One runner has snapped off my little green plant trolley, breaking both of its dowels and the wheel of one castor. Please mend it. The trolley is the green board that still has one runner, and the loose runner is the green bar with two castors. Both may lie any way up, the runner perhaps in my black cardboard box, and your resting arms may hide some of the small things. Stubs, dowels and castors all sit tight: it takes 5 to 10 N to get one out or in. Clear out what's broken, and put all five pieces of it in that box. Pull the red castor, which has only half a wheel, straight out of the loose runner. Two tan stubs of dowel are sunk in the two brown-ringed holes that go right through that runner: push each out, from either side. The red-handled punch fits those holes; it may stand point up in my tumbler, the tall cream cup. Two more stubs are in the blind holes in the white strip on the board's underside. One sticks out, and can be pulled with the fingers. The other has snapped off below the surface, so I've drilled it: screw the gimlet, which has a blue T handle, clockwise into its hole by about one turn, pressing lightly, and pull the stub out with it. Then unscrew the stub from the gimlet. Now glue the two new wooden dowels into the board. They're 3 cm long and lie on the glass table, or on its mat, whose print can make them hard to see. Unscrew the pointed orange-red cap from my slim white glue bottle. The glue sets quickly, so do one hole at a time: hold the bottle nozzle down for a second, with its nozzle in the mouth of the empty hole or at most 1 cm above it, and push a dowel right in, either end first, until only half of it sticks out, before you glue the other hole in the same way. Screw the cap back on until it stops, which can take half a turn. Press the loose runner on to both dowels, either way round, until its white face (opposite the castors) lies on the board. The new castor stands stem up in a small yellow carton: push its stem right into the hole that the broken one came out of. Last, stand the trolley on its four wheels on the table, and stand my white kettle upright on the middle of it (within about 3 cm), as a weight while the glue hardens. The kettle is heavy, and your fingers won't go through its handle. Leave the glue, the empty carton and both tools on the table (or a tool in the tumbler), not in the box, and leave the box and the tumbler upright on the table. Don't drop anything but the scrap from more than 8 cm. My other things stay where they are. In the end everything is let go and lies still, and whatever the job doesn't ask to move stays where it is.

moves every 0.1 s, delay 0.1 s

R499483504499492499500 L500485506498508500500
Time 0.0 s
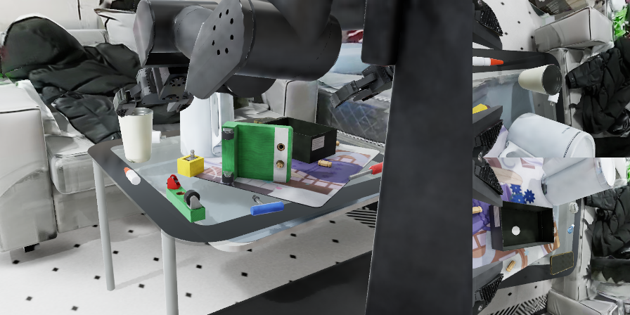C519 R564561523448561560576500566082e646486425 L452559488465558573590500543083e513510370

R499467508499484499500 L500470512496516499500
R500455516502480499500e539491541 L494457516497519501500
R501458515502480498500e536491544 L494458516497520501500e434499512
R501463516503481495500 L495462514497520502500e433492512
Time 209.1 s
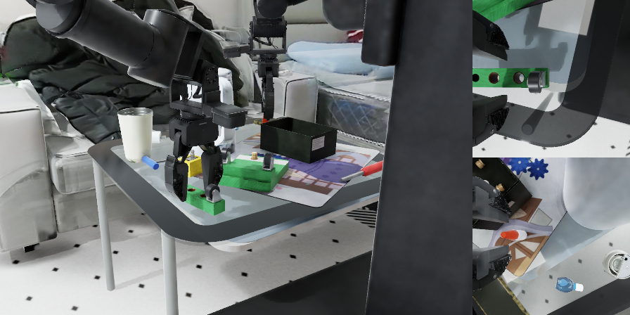C519 R522579566500600499495501600037e579472536 L481594456500600500430500429055e445487392

R498489500
R500489500
R499488501
R499490501
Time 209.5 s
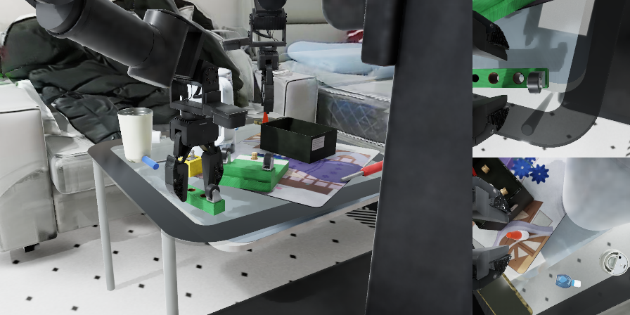C519 R522574566500600499495501600037e580469537 L481594456500600500430500429055e445487392

R499491501
R500491501
R500492501
R500493500
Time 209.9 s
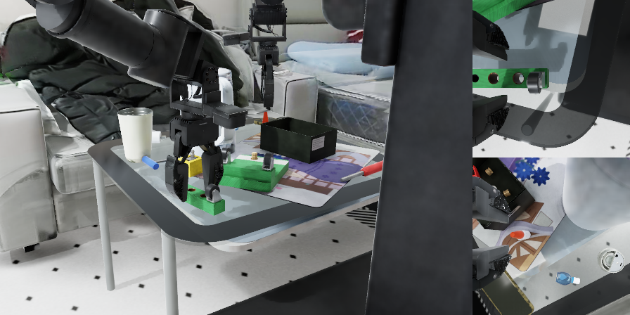C519 R522571566500600500495500600037e581468538 L481594456500600500430500429055e445487392

R499495499 L499500500500500500460
R500498500 L500500500500500500460
L499500500500500500460
L499500500500500500470
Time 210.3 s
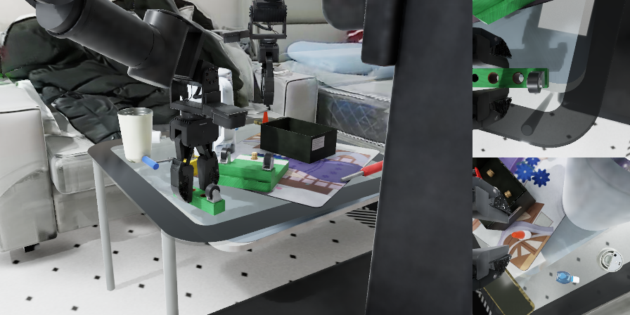C519 R522570566500600500495500600037e581467538 L481595456500600500430500429030e445487392

L500500500500500500471
L500500500500500500470
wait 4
L501481502
L502462504
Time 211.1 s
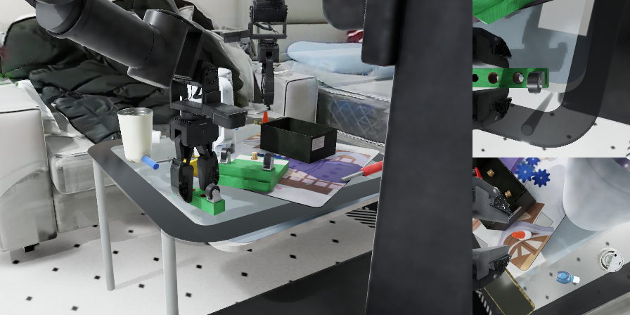C519 R522570566500600500495500600037e581467538 L481594456500600500430500429030e445487392

L510454520501496500490
L517456530501494500490
L526458538502493499490
L527459539502493499490
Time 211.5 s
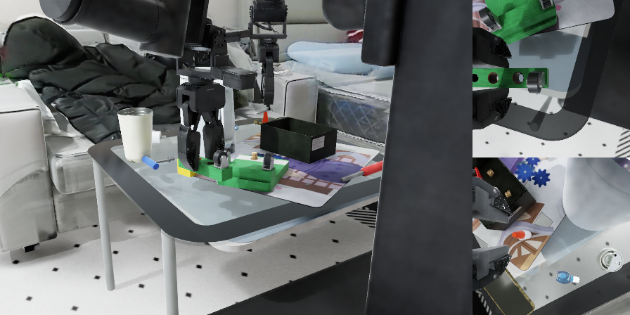C519 R522570566500600500495500600037e581467538 L486575464499600499436499424030e444487395

L526468536502494499490
L523477533501494499490
L521481530501494499490
L513487520501496499490
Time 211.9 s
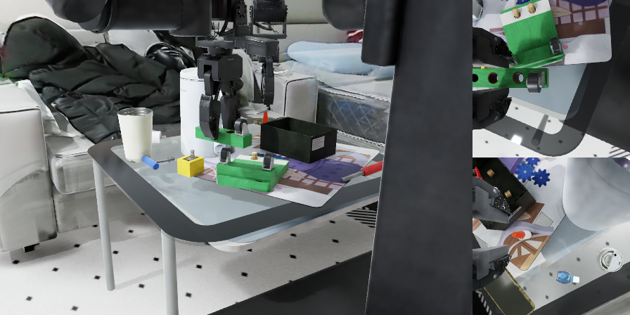C519 R522570566500600500495500600037e581467538 L494566475500600499442499419030e447493404

L514494521501496500490
L518499526500494500490
L525499532501494499490e514509538
L515499520500496500490e504499527
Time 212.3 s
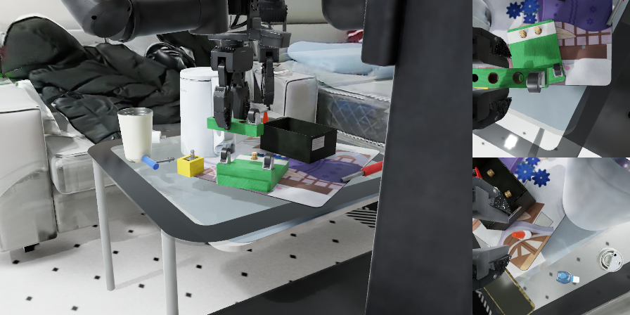C519 R522570566500600500495500600037e581467538 L500564485501600500449500414030e452498414

L513505519500497500490
L516513523500495500490
L522516528501495500490
L515509518501497500490e510501522
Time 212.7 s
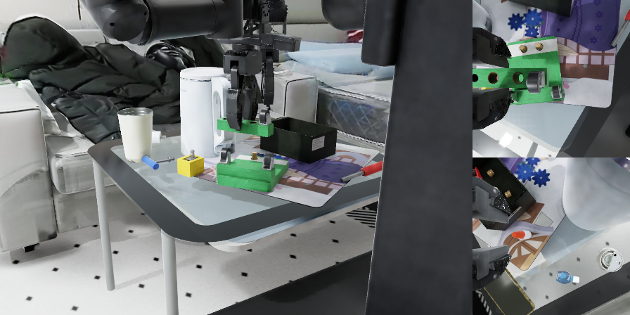C519 R522570566500600500495500600037e581467538 L506568494500600500454500411030e456499424

L514511516500497500490e508498521
L513514520500496500490
L517514520500496499490
L513511516500496500490
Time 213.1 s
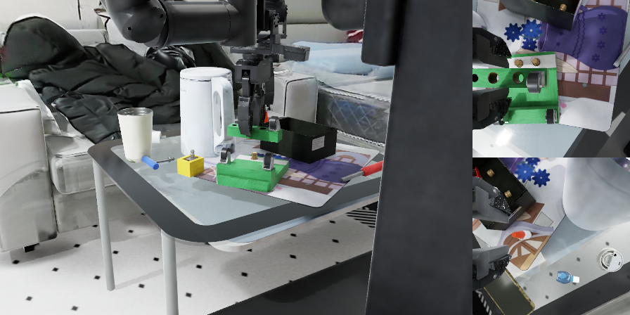C519 R522570566500600500495500600037e581467538 L511573501500600500459500409030e461501432

L509507509
L507508505e502496510
L505510504e500495509
L503509505
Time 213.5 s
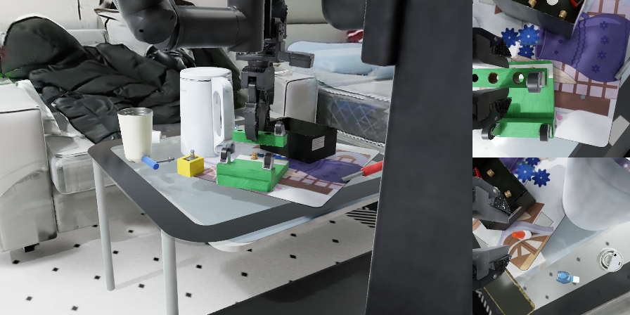C519 R522570566500600500495500600037e581467538 L514578505500600500462500407030e465501437

L504507504
L504506503500499499490
L505506503
L504506502
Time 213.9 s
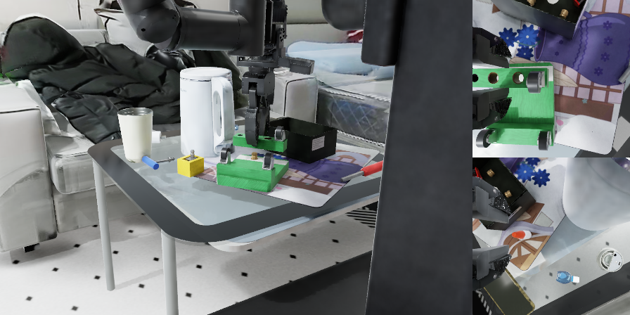C519 R522570566500600500495500600037e581467538 L514581506500600500463500407030e466501438

L505506503
L504504502
L504501501e499497505
L504499500e498496504
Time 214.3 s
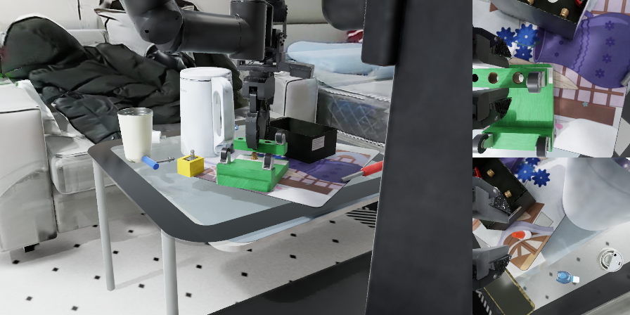C519 R522570566500600500495500600037e581467538 L514583506500600499463500407030e467502439

L502498501
L502499501
L502499501
L502499501
L502499501
hold
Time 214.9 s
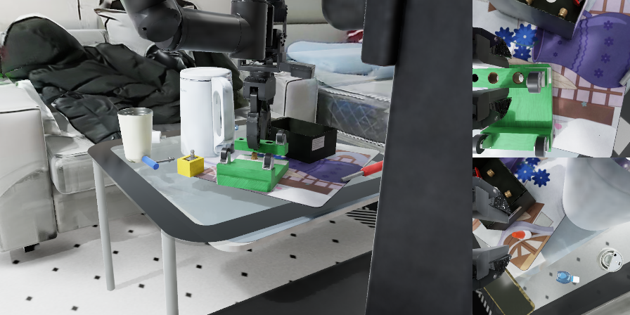C519 R522570566500600500495500600037e581467538 L515583506501600500463500407030e466501439

hold
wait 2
L500503501500499500490
L500506502500498501490
L500507500
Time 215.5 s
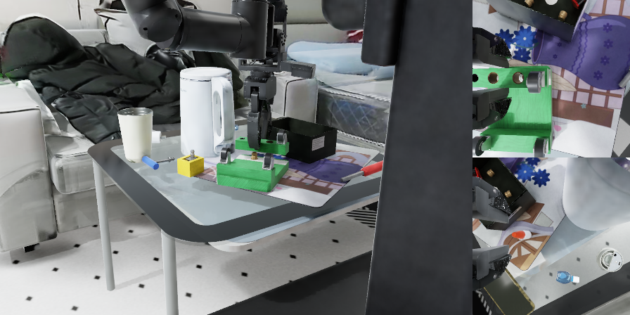C519 R522570566500600500495500600037e581467538 L515583507500600500464500407030e467501440

L501507499
L500507499
L499506499
L499506498
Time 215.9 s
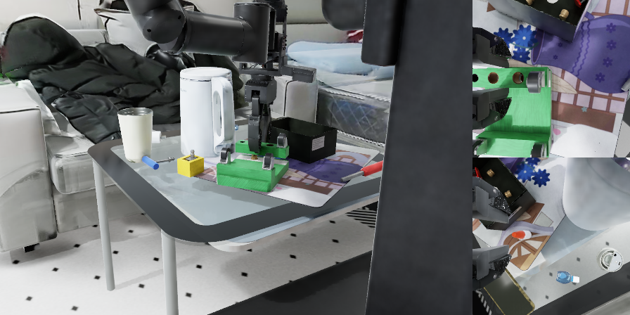C519 R522570566500600500495500600037e581467538 L515585508500600500465500406030e468501440

L500507498
L499507499
L500506499
L500506499
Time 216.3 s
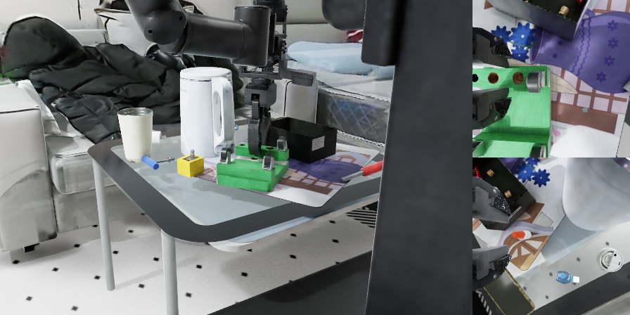C519 R522570566500600500495500600037e581467538 L515587507500600500465500406030e468502440

L499506499
L499506499
L499506499
L499507499
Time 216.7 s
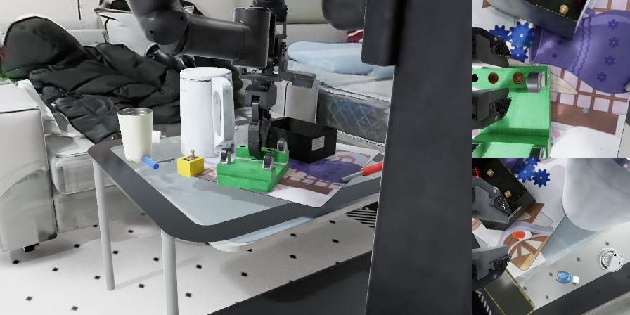C519 R522570566500600500495500600037e581467538 L515588507500600500465500406030e469502440

L499505498
L499505498
L499505498
L499506498
L499507498
L500500500
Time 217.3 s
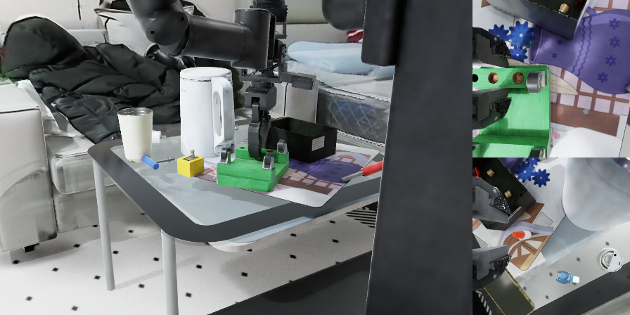C519 R522570566500600500495500600037e581467538 L515589508500600500465500406030e469502440

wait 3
L500501500
L500502500
L499503500
L499504500
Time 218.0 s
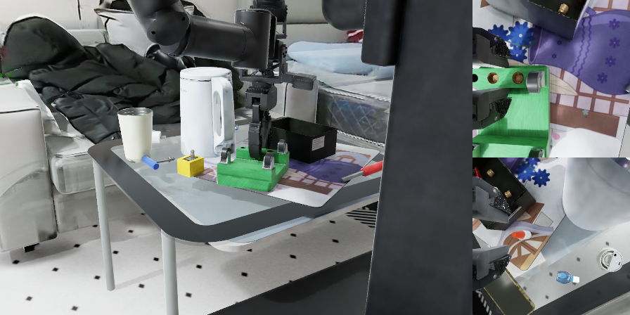C519 R522570566500600500495500600037e581467538 L516589508500600500465500406030e469502441

L499504500
L499505499
L499506499
L499506499
L500500500
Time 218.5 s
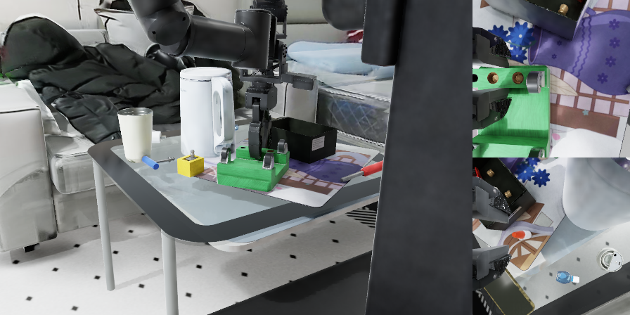C519 R522570566500600500495500600037e581467538 L516589508500600500464500407030e470502441

L500500500
hold
hold
hold
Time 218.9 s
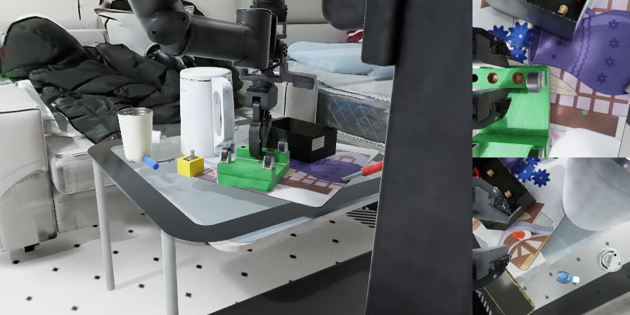C519 R522570566500600500495500600037e581467538 L516589508500600500465500406030e470502441

L501501500
L501502500
L500502500
L499503500
L500504500
L500504500
L500504499
L500504499
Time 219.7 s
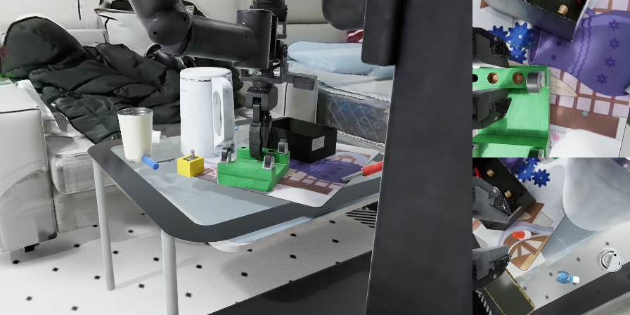C519 R522570566500600500495500600037e581467538 L516589508500600500465500406030e470502441

L500505499
L500506499
L500507499
L500500500
L500500500
hold
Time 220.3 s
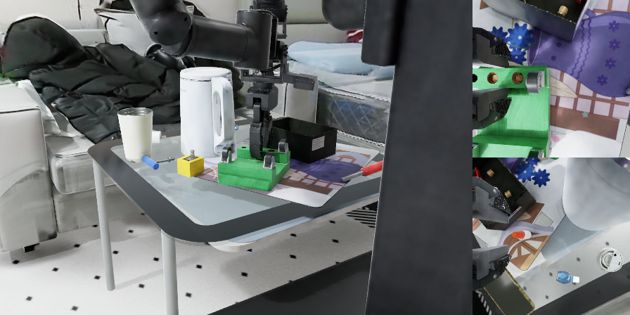C519 R522570566500600500495500600037e581467538 L516589509500600500465500406030e470502441

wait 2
L500501500500500500518
L500501500500500500518
L499500500500500500517
L499500500500500500508
hold
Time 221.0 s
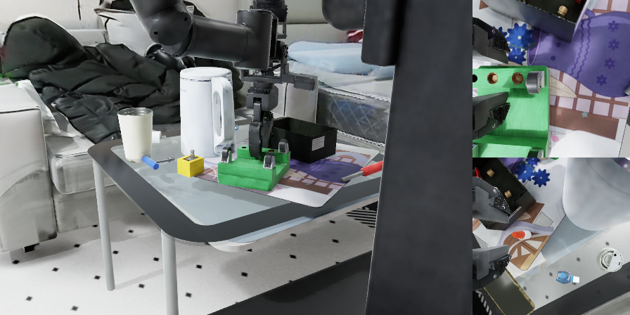C519 R522570566500600500495500600037e581467538 L516589509500600500465500406047e470502441

hold
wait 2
L499486500
L499471499
L499467502
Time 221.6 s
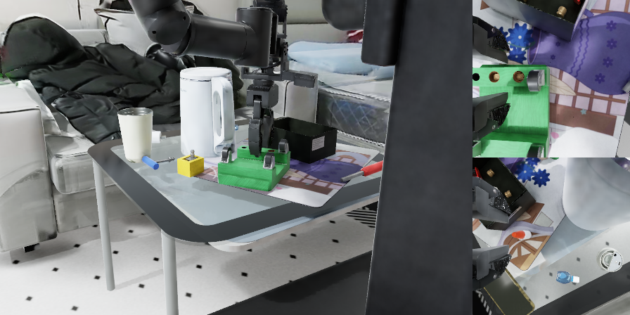C519 R522570566500600500495500600037e581467538 L516586508500600499464499407047e469502441

L489471499503502503486
L478473495505505506486
L474474492505506506489
L471479491505507507495
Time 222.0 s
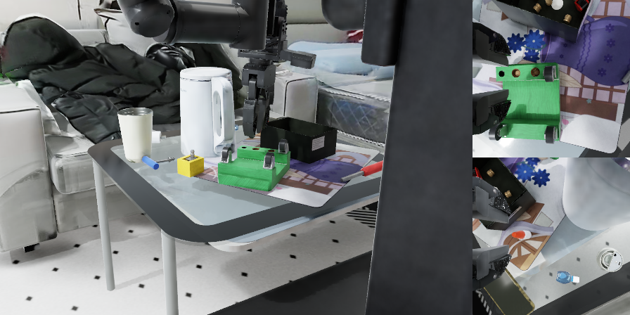C519 R522570566500600500495500600037e581467538 L511574507495600504460502408036e462498439

L468483490506507509500e472480490
L466485488506507509500e472478489
Re497494501 L479490494504505506500
Re497494501 L478498493503505506500
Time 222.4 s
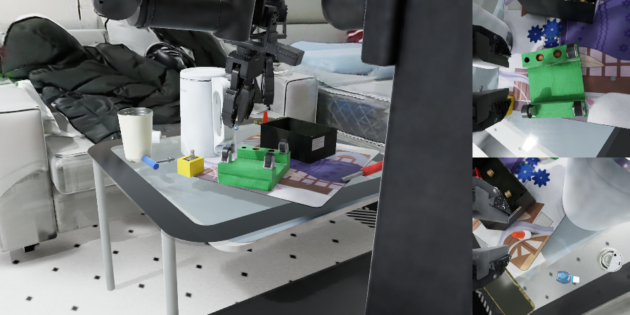C519 R522570565499600499495501600037e581467538 L498567502484598513451503413033e451491433

R501499504 L473502491505507508500
L467504488505507509500
R499501497 L481502492502505506500
R499501498 L486503494502503505500
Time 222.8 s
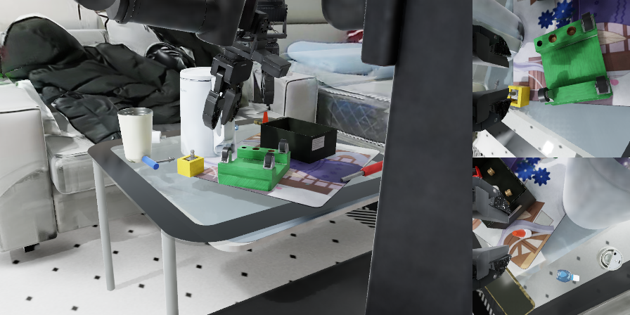C519 R522569566500600500495500600037e581466538 L489568499477595519444503417033e447488428

L485504496503503505500
L484507493501503504500
L488506494501503504500
L490503497502503503500
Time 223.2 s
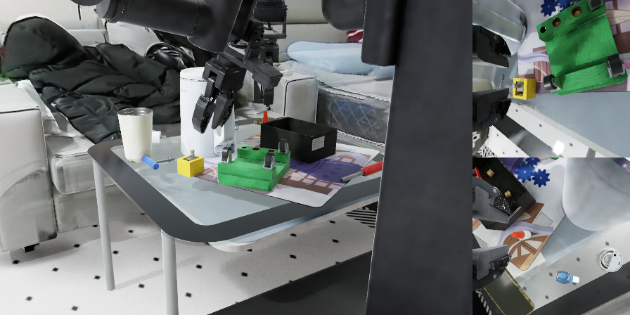C519 R522570566500600500495500600037e581466538 L484570497472593523440502420033e445487425

L492503497501502502500
L492502497501501502500
L493503498501501503500
Re498494501 L493503497501502503500e497496500
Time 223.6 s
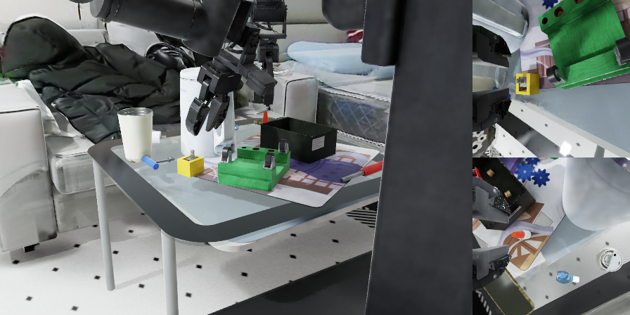C519 R522570566500600500495500600037e580465538 L480571496469591526438501422033e444486423

Re498494501 L494503497e497496499
R501499503 L495501499
hold
R500500497
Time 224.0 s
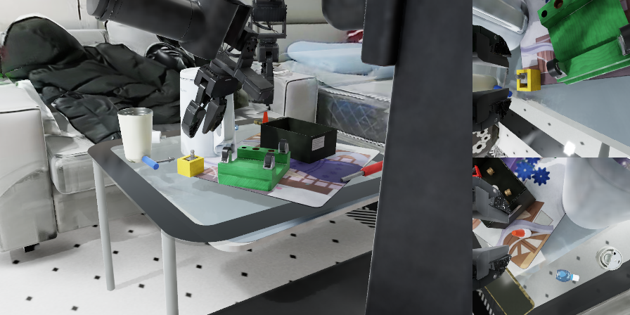C519 R522569567500600500495500600037e580464539 L479572496468591527437500423033e443485422

hold
hold
hold
hold
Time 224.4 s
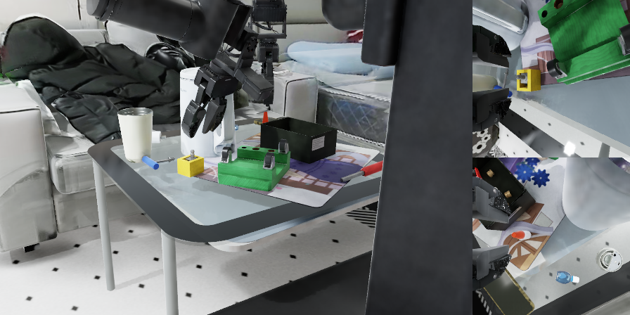C519 R522569566500600500495500600037e580464539 L479572496468591527437500423033e443485422

L496510503
L494518505
L495519503
L498516503
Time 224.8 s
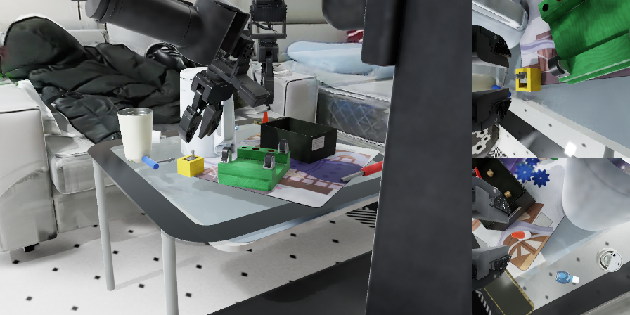C519 R522569566500600500495500600037e580464539 L476576497467590527437500422033e444486423

L498513503
L499511502
L500509501
L501507501500499500500
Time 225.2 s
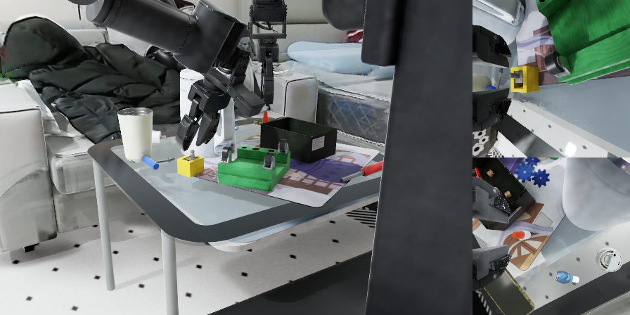C519 R522569566500600500495500600037e580464539 L474581498467590527437500422033e445487423

L501506501
L501507502
L500507502
L501505501
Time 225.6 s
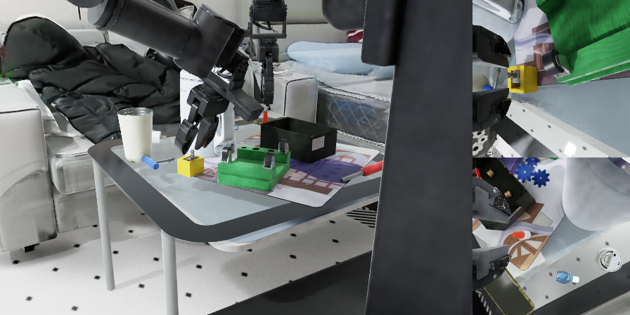C519 R522569566500600500495500600037e580464539 L474583499467590527438500422033e446488424

L502503500
L503502500
L504501500499501500467
L503501500499501500467
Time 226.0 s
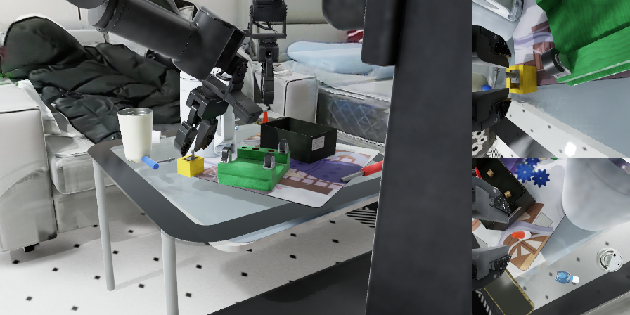C519 R522569566500600500495500600037e580464539 L473584499467590527438500422029e446488424

L502500500500500500475
L501500500500500500491
L502500500500500500491
L502500500500500500491
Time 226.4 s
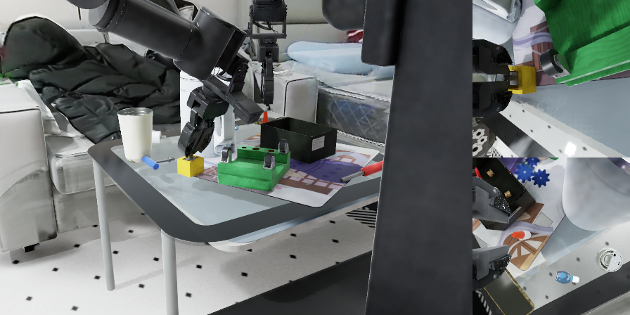C519 R522569566500600500495500600037e580464539 L474584499467590527437500422010e446488424

hold
hold
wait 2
R498497486499501506507 L500491500
R496494471497502511506 L500481500
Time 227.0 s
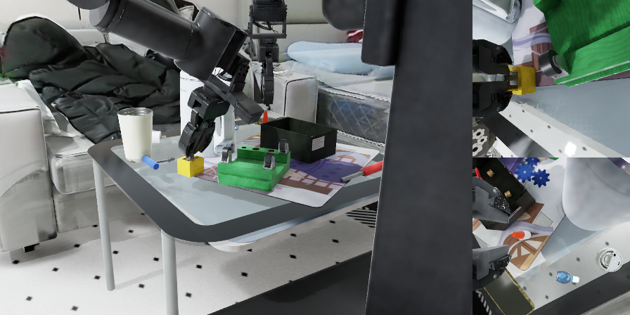C519 R522569565498600500495500600037e582464539 L474584499467590527437500422010e446488424

R496494468496501511505 L498479501
R492493465496500513500 L499477502501501496491
R492493463496501514500 L502475501502502492491
R495494467496501512500 L500476503503501493491
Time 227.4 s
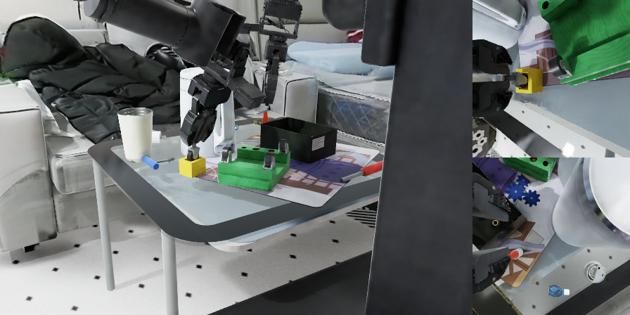C519 R520567553482598496498504600043e597467540 L476576498471592527436502423010e443485422

R493493467496501512500 L502486502503502491491
R494492465496501513500 L505493501503504487491
R495494468496501512500 L502496500503503488491
R496495472497501510500 L503495501504503487491
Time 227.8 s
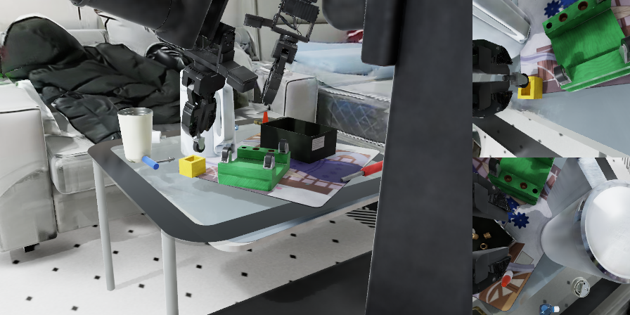C519 R519564540465593491499509600043e611471538 L478572499486594532434516426010e439479415

R496495475497501509500 L506494500504504484491
R497495475497500509500 L504494500505504482491
R497495475497501509500 L504494501505503482491
R497495475497501509500 L503495499505503483491
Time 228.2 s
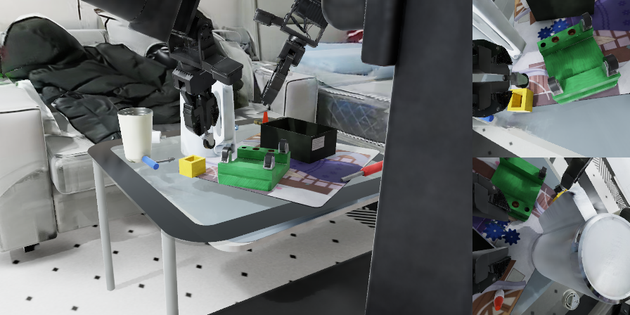C519 R517562531452587488499513599043e620473536 L483570499512592538436537432010e436474408

R497495474497500509500 L504494500506504483491
R497495476497500509500 L503495500505504483490
R497495475497501508500 L503495500505504483490
R498496475496501508500e517509487 L504495501506503483490e502504496
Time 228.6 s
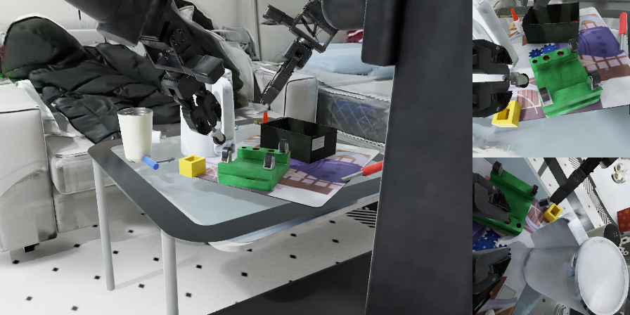C519 R516559521441580485498517599043e628474532 L487568498538582544444558441010e435471404

R498496474496500509500e517509487 L504496500506503482490e503507499
R498496475496501509500 L505497499506504482490
R497495474496501509500 L506497500506504483490
R499497478497500506500 L507496500506504483490
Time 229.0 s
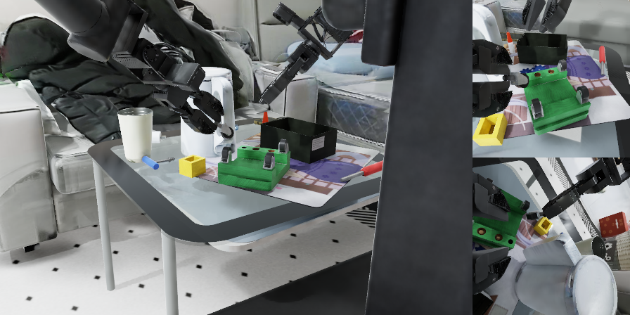C519 R514557511430569482496522598043e635477528 L491565498562561548461578452010e436474406

R501499483498500504500 L508497499506504482490
R499499487499501504500 L508498498506504482490
R500500487498500504500 L508499498506503483490
R500500491498500503500 L504500499503502491490
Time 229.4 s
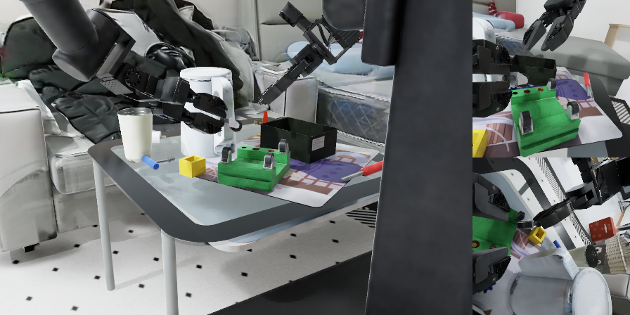C519 R514556506426565481496523597043e638478525 L494563498577540550478590461010e438479411

R501500493499500502500 L504500498502502492490
R500500492499500502500 L505496500504502489490
R500500491499500502500 L506499499504502489490
R500500491499500503500 L506499499504502489490
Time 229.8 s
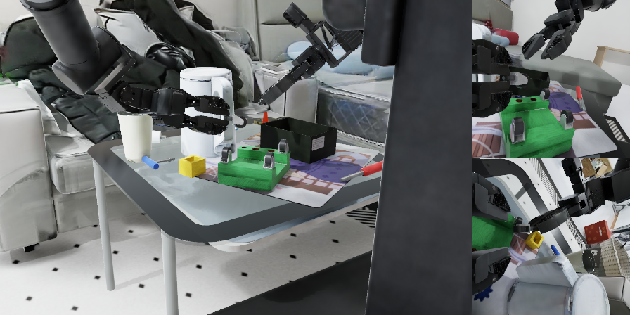C519 R514555503424562480495525597043e639478524 L496562498583526549490594467010e442484418

R500499491499500503500 L505499499504502489490
R501500490498500502500 L506499499504502489490
R500500493 L504500499502501493490
R501501497 L502501499
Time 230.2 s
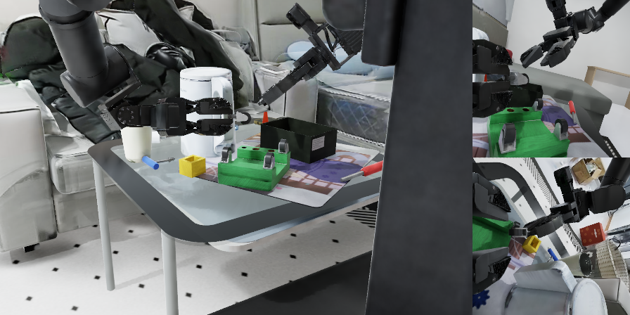C519 R513555500422559479494526596043e640479523 L499561498587510548504596473010e446489425

hold
hold
hold
R491506497
R484511495
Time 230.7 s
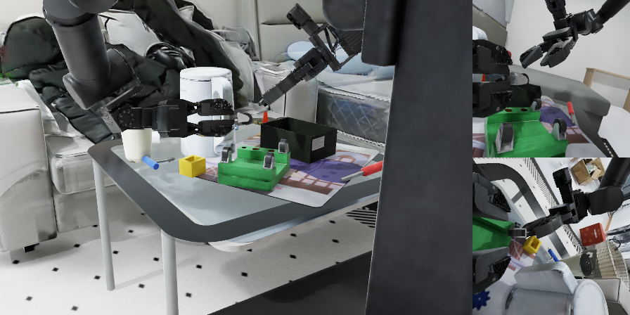C519 R513555500422558479494526596043e639480523 L499561497588509547505596473010e447489426

R484512495
R488511498500500501500
R490510498
R492509497
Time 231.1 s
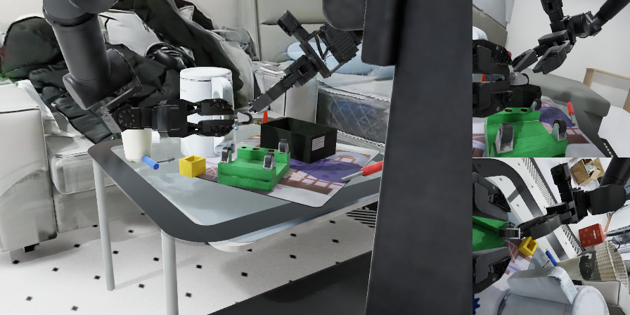C519 R507559498421557479494526596043e634484523 L499561497588509548505596473010e447489426

R493506497
R494505499
R495505499
R494506499
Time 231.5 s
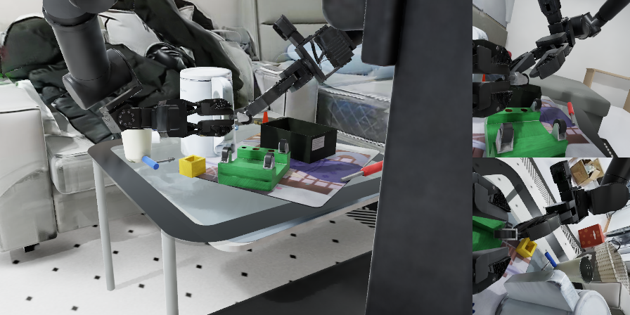C519 R505561497421557479493527596043e632487523 L499561497588509548505596473010e447489426

R494506498
R496505499
R498503500
R499502500
